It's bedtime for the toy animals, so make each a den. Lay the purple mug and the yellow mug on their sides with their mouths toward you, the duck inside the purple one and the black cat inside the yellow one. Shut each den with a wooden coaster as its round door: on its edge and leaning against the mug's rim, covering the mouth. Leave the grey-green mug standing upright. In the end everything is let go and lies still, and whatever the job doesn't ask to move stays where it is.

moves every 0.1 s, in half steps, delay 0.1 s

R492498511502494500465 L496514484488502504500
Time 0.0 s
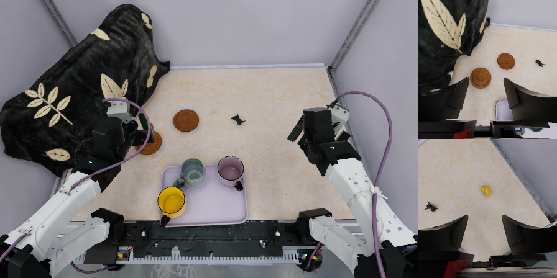C560 R579676349541564565582505443088 L435670362505538592600490499087

R483498521504486499465 L491530469475504508500
R461502540504472499474 L485528450463506511500
R444506557506460497500 L481510440459510512500
R425514566502450498500 L477476439463510509500
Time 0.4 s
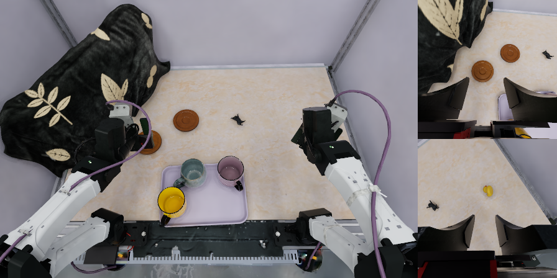C560 R577677351537564567585505447053 L434676357504550586600494499087

R415520569501444496500 L477454437465512507500
R429512557502454498500 L482462446471512506500
R429510557504454497500 L484456444470512504500
R427508557504454497500 L481448440470512502500
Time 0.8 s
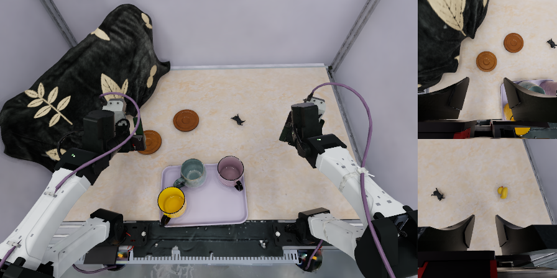C560 R568682358523567571594503467053 L430670351504562578600496497087

R433504552506458497500 L482444448474510500500
R427506557504456497500 L482436446473512498500
R422498562506452499500 L483442440467514497500
R428490561508458501500 L488454443469514496500
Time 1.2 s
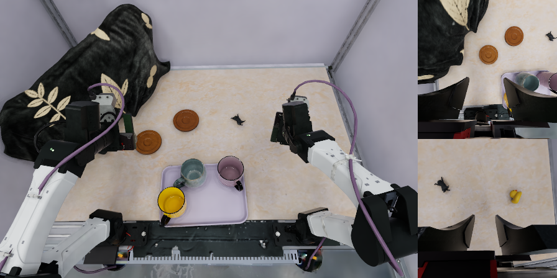C560 R560688363511571570599500485053 L426661345506570571600496496087

R430488561510458501500 L485442470485506496500
R434484558510460503500 L485440492498502498500
R430486559510460501500 L478426515510494499500
R439484553510466503500 L481432521514494498500
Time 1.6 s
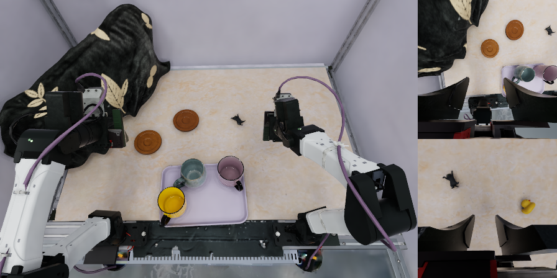C560 R552692368499573569600499502053 L422653342506575566600494497087

R429490555508458501500 L490452516510498499500
R422494560506452501500 L499474504
R427490557506458501500 L504484501
R420498558506454501500 L504486501
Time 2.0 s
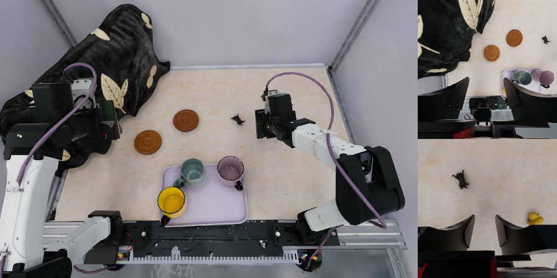C560 R545695373489575565598499519053 L420648344504573569600494500087

R419500556504450501500 L504484501
R429494553507456503500 L504484501504504499500
R429496551505458503500 L502484502
R433494540505460503500 L502490502
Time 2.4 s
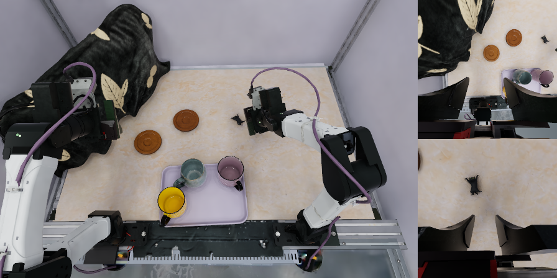C560 R538700379478577560593499536053 L420647344505572569600494499087

R433492542505462503500 L502496502
R438496535502464502500
R457494521502474502500
R464492517502480502500
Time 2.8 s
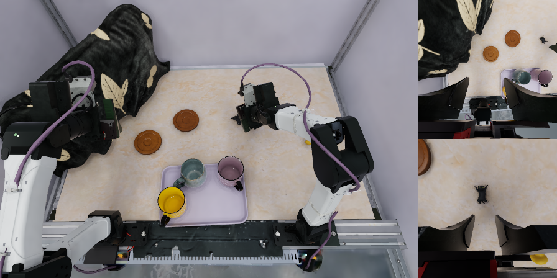C560 R531701384469577556587500549053 L421646344506572570600494498087

R468488517505486503500
R467486525505488503500
R467488525505490503500
R468488527505490503500
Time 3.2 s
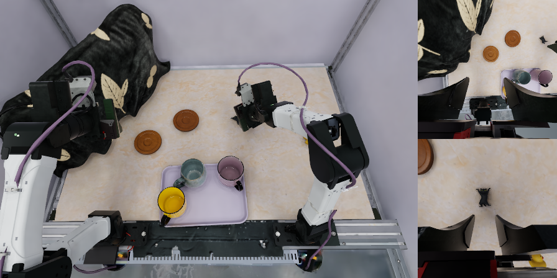C560 R529702386467577554585500552053 L421646344506572570600494498087

R469488525505492503500
R469486523505492503500
R472486516505492503500
R476484514505492503500
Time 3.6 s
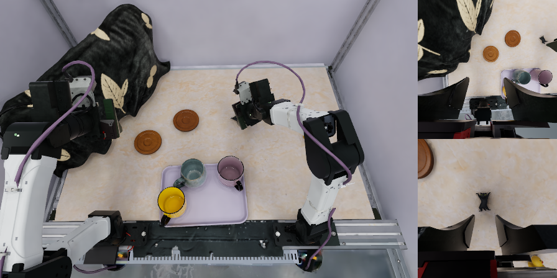C560 R528703388467577554585500553053 L421646344506572570600494498087

R477484509505492503500
R477484511505494503500
R479484511505494503500
R479484509505494503500
R481484509504494501500
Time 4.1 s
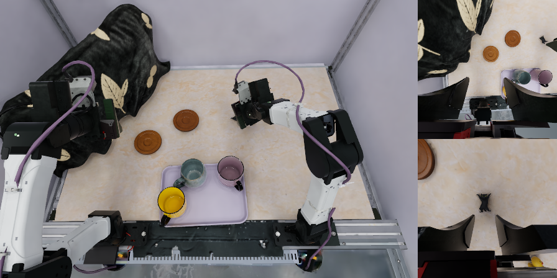C560 R527703389466577554585500553053 L421646344506572570600494498087

R486490504
R494496503
hold
R502504498
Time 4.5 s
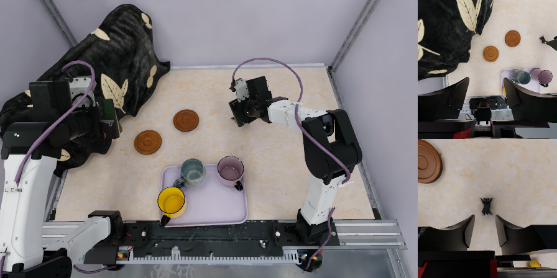C560 R525701390464575555583499556053 L421646344506572570600494498087

R502502498
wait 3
R498502516507504503500
R495506533513508506500
R494522531511508504500
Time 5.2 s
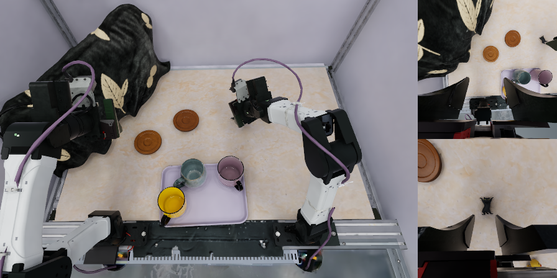C560 R525701390464576555583499556053 L421646344506572570600494498087

R496532525507506503500
R500536514502506502500
R501532508500506502500
R503526506500506502500
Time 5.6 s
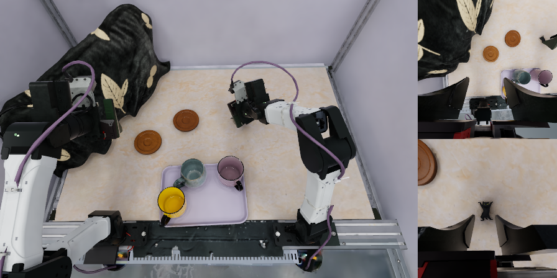C560 R524706393464575556583499556053 L421646344506572570600494498087

R503520504500506502500
R504522499500506500500
R506524497498506500500
R505526495498506500500
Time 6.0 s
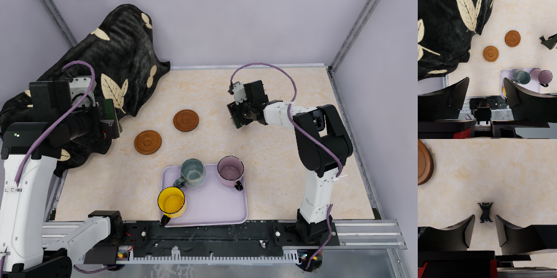C560 R524708393464575555583499556053 L421646344506572570600494498087

R507528493496506499500
R507524493498506500500
R507520493498506500500
R507516493498506500500
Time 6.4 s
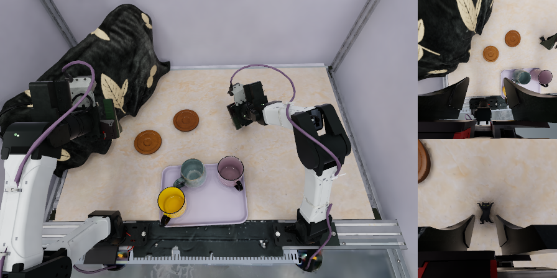C560 R524710393464576555583499556053 L421646344506572570600494498087

R507514493498506500500
R507514493498506500500
R507514493498506500500
R505512495
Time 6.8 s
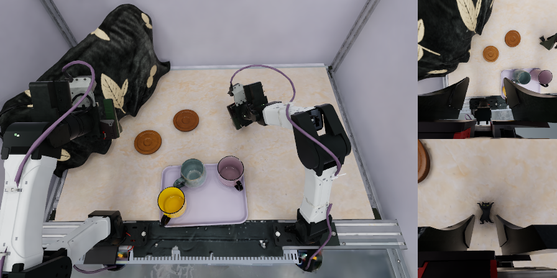C560 R524710393464576555583500555053 L421646344506572570600494498087

R504508497
hold
hold
hold
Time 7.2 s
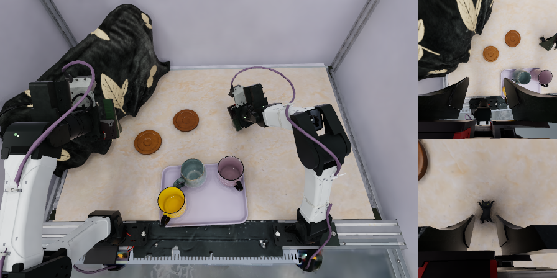C560 R524711392464576555584501554053 L421646344506572570600494498087

hold
hold
hold
R500502500500500500460
R500500500500500500460
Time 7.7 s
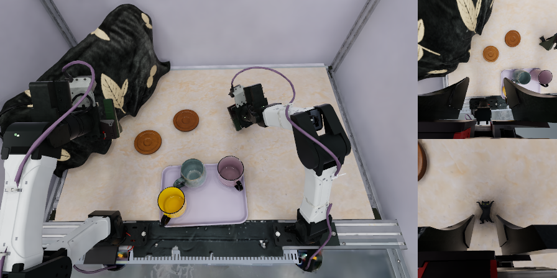C560 R524711392465576555584500554048 L421646344506572570600494498087

R500500500500500500460
R500500500500500500468
R500500500500500500468
R500500500500500500468
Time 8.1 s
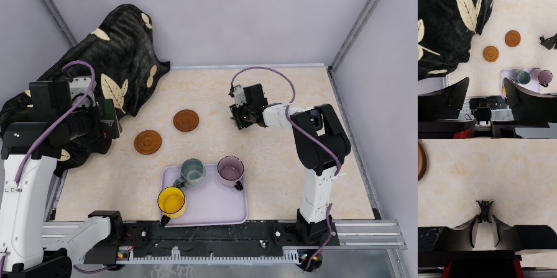C560 R524711392465576555584500553033 L421646344506572570600494498087

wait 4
R503498493496500499490
R506498487493500497490
R507482481491500495490
R509466476487500496490
R510442472487500494490
R510416472487500494490
R513392462483512494490
R512372456479524493490
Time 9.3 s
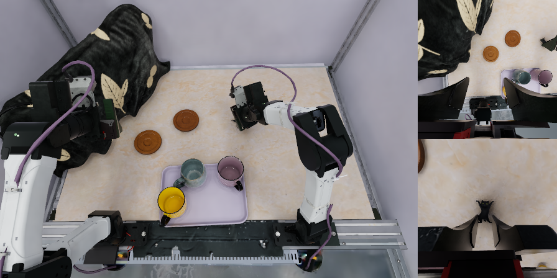C560 R526709388468581549585502553033 L421646344506572570600494498087

R494356442479532493490
R477354429477536493490
R461366411477536493490
R455376399477536495490
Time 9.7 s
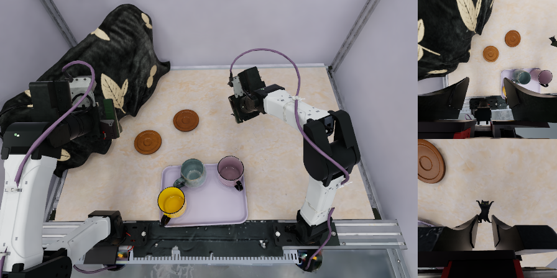C560 R522691383475585546590504543033 L421646344506572570600494498087

R463400398479536495490
R472416403481534495490
R479426412483532494490
R478432416485530496490
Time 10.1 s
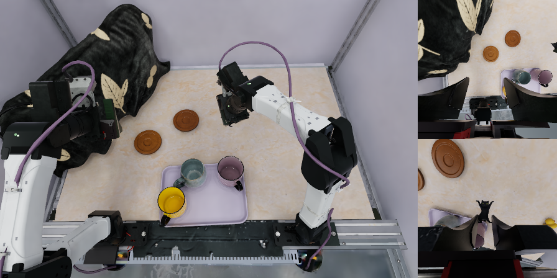C560 R511680370482590540595506531033 L421646344506572570600494498087

R472434419487528496490
R470440419490526497490
R468448418487526496490
R468458418487526496490
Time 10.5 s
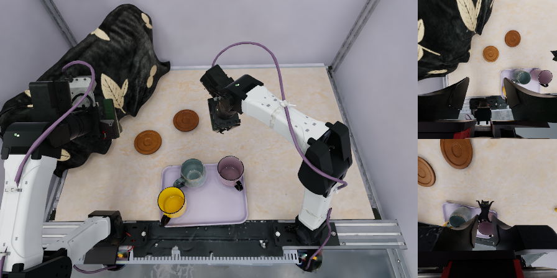C560 R504674359485592536597507522033 L421646344506572570600494498087

R470464419485526496490
R468476420485524494490
R468484420483524492490
R466486420485524492490
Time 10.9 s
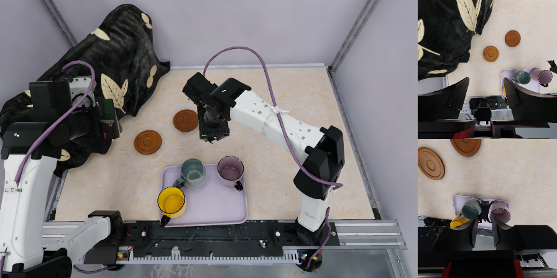C560 R495669347487594531599509514033 L421646344506572570600494498087

R466488418485524492490
R468488418485524492490
R468490420483524492490
R468494422483524492490
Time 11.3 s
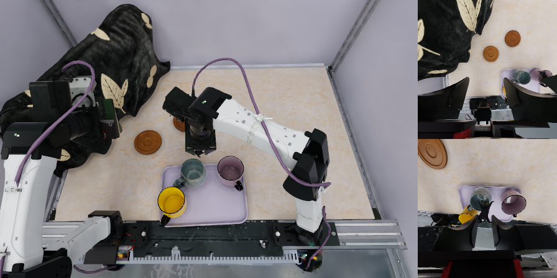C560 R485669335490596525599509506033 L421646344506572570600494498087

R468498422483524492490
R466500418481524493490
R483494438483518494490
R481498436483520494490
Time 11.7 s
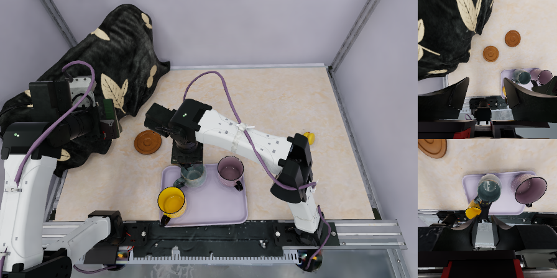C560 R477671325493598520600508497033 L421646344506572570600494498087

R480502434481520495490
R469504424479522495490
R476502435481516495490
R479508438479516495490
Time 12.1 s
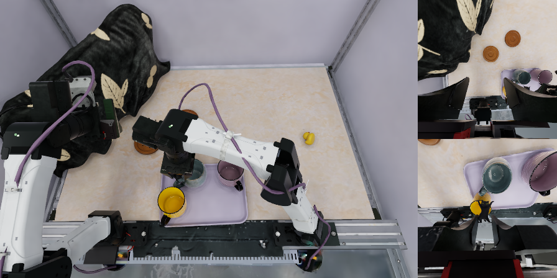C560 R470673316494599515599508489033 L421646344506572570600494498087

R482506446479516497490
R481506450480518499490
R480506448482514499490
R483502454484512498490
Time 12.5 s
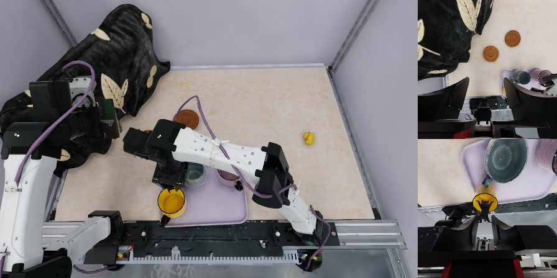C560 R465677310494600507598507482033 L421646344506572570600494498087

R489496465488510500490
R494496475492506497490
R501498480493502495490
R501502482493500495490
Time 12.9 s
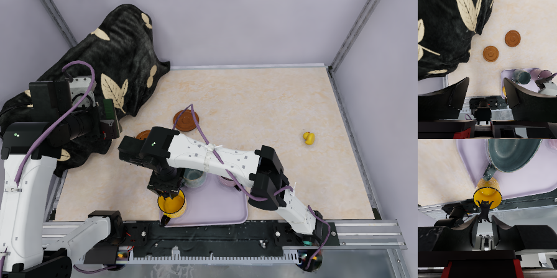C560 R462679305494600503597506478033 L421646344506572570600494498087

R505504479493498493490
R507502479495498493490
R507502481495498493490
R508498483495498495490
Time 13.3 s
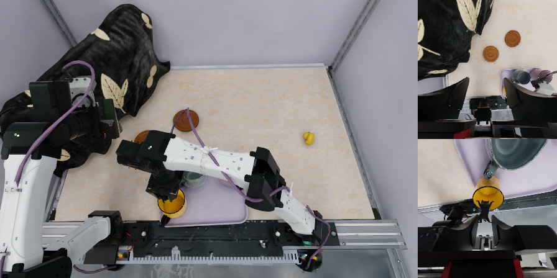C560 R461681304496600502598504479033 L421646344506572570600494498087

R508494487495498495490
R509488491
R509488493
R511488492
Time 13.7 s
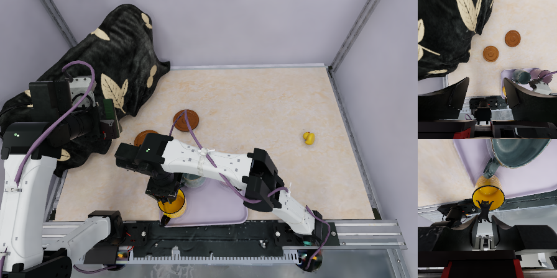C560 R461683303497600502598503479033 L421646344506572570600494498087

R513486490
R513488492
R513492492
R511498494
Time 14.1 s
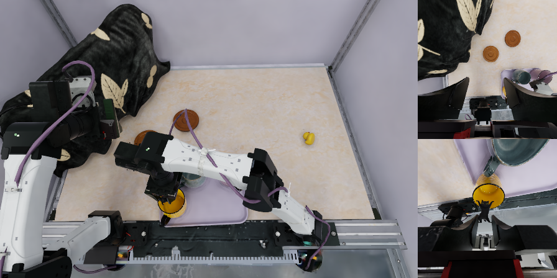C560 R461681302497600501598503479033 L421646344506572570600494498087

R508502497
hold
hold
hold
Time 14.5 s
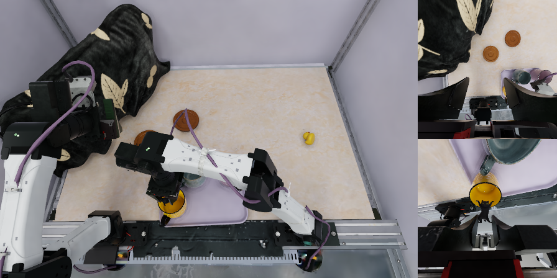C560 R462681302499600500598501479033 L421646344506572570600494498087

hold
R477510507504500512490
R456520515507500519490
R460550516507500517490
R474568514506500513490
R485560510503500510490
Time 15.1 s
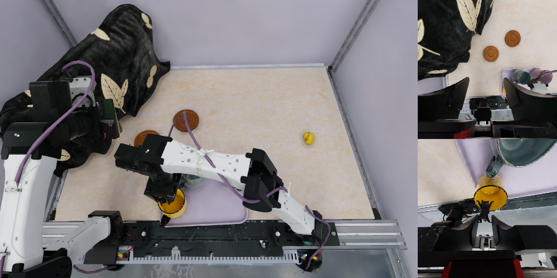C560 R459686302496600500598504479033 L421646344506572570600494498087

R493542509503500508490
R494520511503500510490
R501520510503500508490
R503516510503500506490
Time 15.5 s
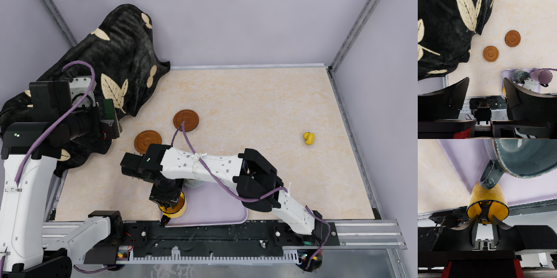C560 R461696302500600500598500480033 L421646344506572570600494498087

R497508510503502510490
R492500513504502512490
R492502513503502510490
R490496514506500511490
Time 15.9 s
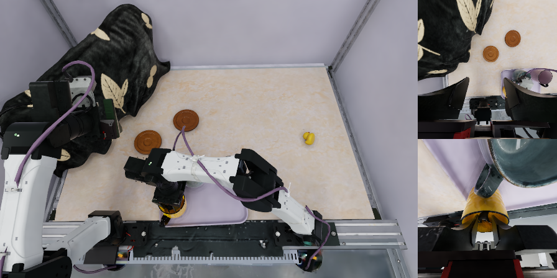C560 R462701301501600499598498480033 L421646344506572570600494498087

R492494513503500510490
R498498512503500508490
R501500510503502506490
R503500510
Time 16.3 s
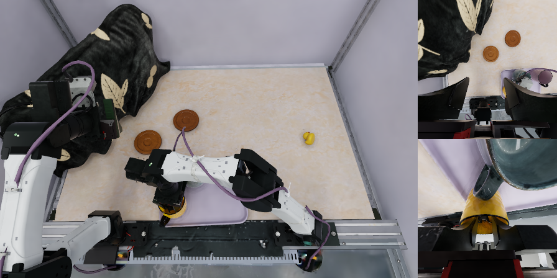C560 R462702301502600499598498480033 L421646344506572570600494498087

R499496510503502506490
R499496510503500506490
R497496510503500506490
R498496512503500506490
